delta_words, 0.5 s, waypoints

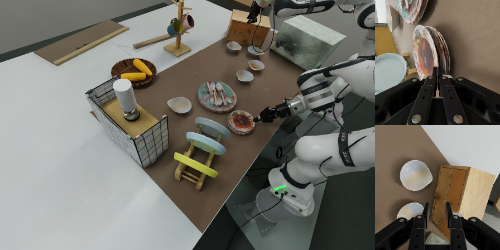R 474 465 1246, -1 83 56, -2 -56 83, 30. L 446 675 546, -82 57 -9, 57 82 6, 4. Camera 723, 9 81 58, 99 -11 0

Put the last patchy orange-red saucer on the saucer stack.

R right 0 tipaway 0 close 1 L up 2 away 1 tipaway 0 open 11
